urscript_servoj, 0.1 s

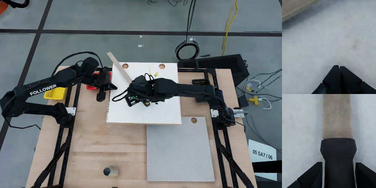R joints -1 122 129 -71 26 51, 86 30 242, 45 36 -82, 55 -83 -7, 26. L joints 34 66 51 -30 25 22, 119 157 218, 1 -77 -64, -100 -1 0, 0. Camera -274 12 1025, 41 1 -91, 2 -100 0
servoj([-0.0169, 2.1322, 2.2515, -1.2400, 0.4622, 0.8843]) # right
rq_move(173) # right
servoj([0.5893, 1.1521, 0.8933, -0.5245, 0.4294, 0.3908]) # left
rq_move(255) # left

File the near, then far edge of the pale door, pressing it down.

servoj([-0.0366, 2.0881, 2.1885, -1.2382, 0.4497, 0.8891]) # right
rq_move(255) # right
servoj([0.5881, 1.1524, 0.8943, -0.5258, 0.4272, 0.3908]) # left
